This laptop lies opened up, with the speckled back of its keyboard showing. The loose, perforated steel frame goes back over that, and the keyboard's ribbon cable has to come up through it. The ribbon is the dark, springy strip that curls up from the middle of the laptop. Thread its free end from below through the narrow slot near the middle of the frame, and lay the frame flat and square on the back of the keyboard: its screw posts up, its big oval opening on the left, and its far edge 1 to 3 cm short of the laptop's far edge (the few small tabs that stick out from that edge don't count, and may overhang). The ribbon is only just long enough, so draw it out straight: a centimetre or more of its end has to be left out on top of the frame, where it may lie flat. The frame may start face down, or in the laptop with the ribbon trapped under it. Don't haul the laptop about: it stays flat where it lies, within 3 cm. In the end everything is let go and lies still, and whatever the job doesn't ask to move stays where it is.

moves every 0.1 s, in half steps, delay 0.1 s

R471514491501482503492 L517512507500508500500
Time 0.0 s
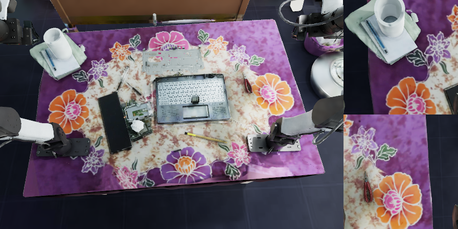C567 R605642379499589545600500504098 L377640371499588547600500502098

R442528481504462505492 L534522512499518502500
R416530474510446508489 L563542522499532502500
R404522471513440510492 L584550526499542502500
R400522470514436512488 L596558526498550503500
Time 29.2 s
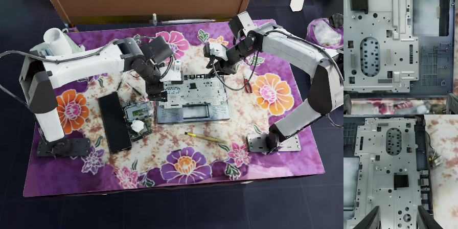C567 R530681369435575493491502600033 L490685351536593502509499400086

hold
hold
hold
hold
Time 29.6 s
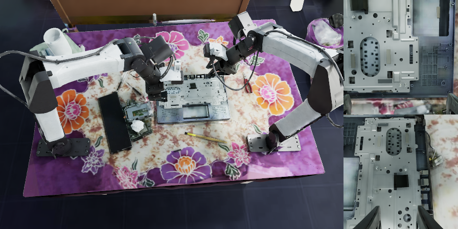C567 R530681369435575493491502600033 L490685351536593502509499400086

hold
hold
hold
hold
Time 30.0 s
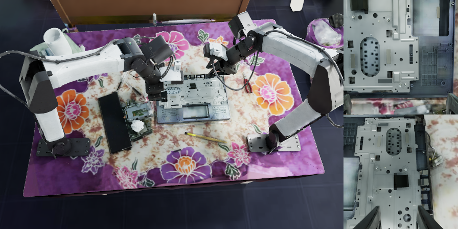C567 R530681369435575493491502600033 L490685351536593502509499400086

done
